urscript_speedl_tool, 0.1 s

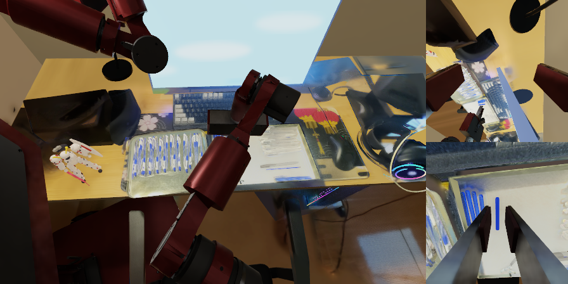R 83 572 351, 0 98 18, 100 0 0, 18. L -269 351 552, 1 100 1, 23 -1 97, 92. Camera 614, 3 86 50, 100 -4 0

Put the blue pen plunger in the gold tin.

speedl(in_tool([0.000, 0.000, 0.000, 0.00, 0.00, 0.00]), a=5) # right
rq_move(208) # right
speedl(in_tool([0.000, 0.000, 0.000, 0.00, 0.00, 0.00]), a=5) # left
rq_move(3) # left
